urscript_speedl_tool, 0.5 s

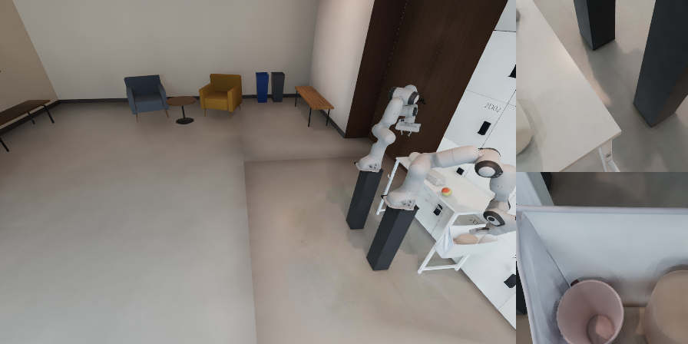R 1538 1296 1153, -14 89 44, 99 9 13, 9. L 1436 992 2135, -16 90 -40, -89 4 46, 39. Camera 1206, 0 56 83, 100 0 0

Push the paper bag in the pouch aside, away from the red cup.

speedl(in_tool([-0.022, 0.000, 0.213, 0.00, 0.17, -0.01]), a=5) # right
rq_move(227) # right
speedl(in_tool([0.000, 0.000, 0.000, 0.00, 0.00, 0.00]), a=5) # left
rq_move(123) # left
